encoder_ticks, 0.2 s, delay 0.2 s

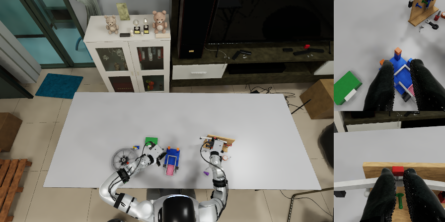R joints -10 -32 -9 -14 44 47 -26, 390 -266 163, 94 -21 -28, -22 -98 0, 11. L joints -83 80 -80 -29 -98 29 2, 299 52 223, 52 -67 -53, -79 -61 0, 18. Camera 28 42 1169, 49 -1 -87, -1 -100 0
1929,1679,1948,1887,2547,2587,1757,11,1109,2961,1140,1717,929,2374,2075,18

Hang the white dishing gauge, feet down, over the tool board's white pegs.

1928,1682,1959,1909,2534,2562,1768,0,1109,2961,1140,1717,929,2374,2075,18
